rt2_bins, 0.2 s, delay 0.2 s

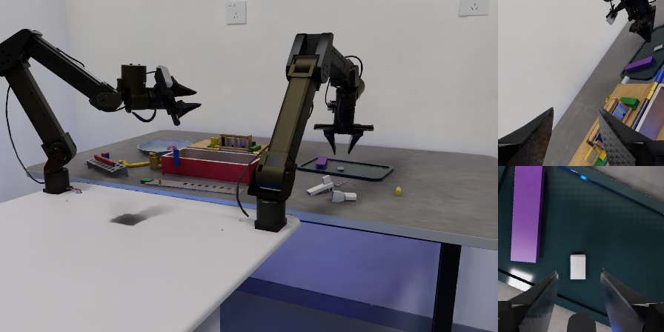R 493 -338 67, 25 7 -96, 27 -96 0, 38. L 268 35 230, 85 -53 -8, -42 -56 -71, 40. Camera -817 -631 371, 88 40 -26, 41 -91 -1

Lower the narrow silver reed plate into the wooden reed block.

0 129 128 117 128 129 128 165 128 128 128 128 128 128 136
